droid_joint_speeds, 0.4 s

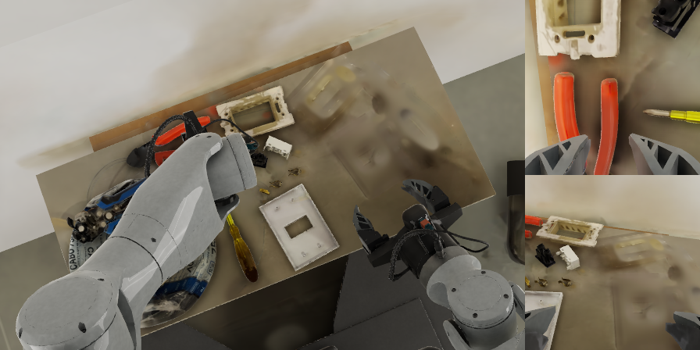R joints -137 -75 87 -107 8 3 -2, 261 -213 140, 81 11 -58, 15 -99 3, 79. L joints 44 -84 4 -48 0 43 -22, 461 21 50, 38 3 -93, -93 3 -38, 26. Camera 119 40 1276, 21 -8 -97, -36 -93 0

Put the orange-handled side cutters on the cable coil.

[0.00, 0.00, 0.00, 0.00, 0.00, 0.00, 0.00, 0.00, 0.06, -0.34, 0.00, 0.73, 0.00, -0.38, 0.04, 0.67]
